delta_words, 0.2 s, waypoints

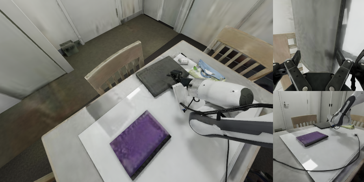R 207 497 320, -37 68 63, 40 73 -55, 88. Camera 544, 0 89 45, 100 0 0

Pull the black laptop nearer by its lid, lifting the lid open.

R left 3 down 1 away 4 tipaway 0 close 1
